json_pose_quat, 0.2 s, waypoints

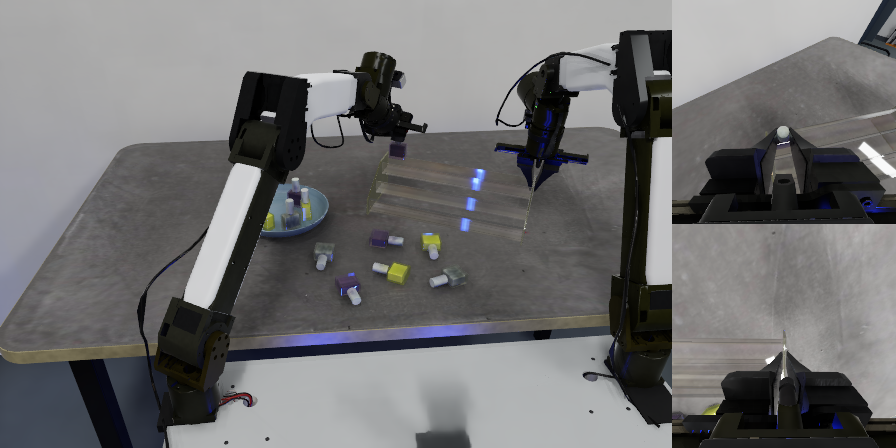R 417 -314 80, 17 -8 -98, -46 -89 0, 4. L 543 -62 147, 62 -48 -62, -62 -79 -2, 15. Camera -478 156 581, 84 -7 -53, -9 -100 -1
{"right": {"position": [0.417, -0.314, 0.080], "rotation": [0.021, 0.967, -0.235, 0.093], "gripper": 0.004}, "left": {"position": [0.543, -0.062, 0.147], "rotation": [0.136, 0.849, -0.297, 0.414], "gripper": 0.015}}

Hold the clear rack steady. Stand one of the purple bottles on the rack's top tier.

{"right": {"position": [0.417, -0.315, 0.080], "rotation": [0.020, 0.967, -0.239, 0.088], "gripper": 0.000}, "left": {"position": [0.543, -0.066, 0.125], "rotation": [0.145, 0.847, -0.302, 0.414], "gripper": 0.000}}
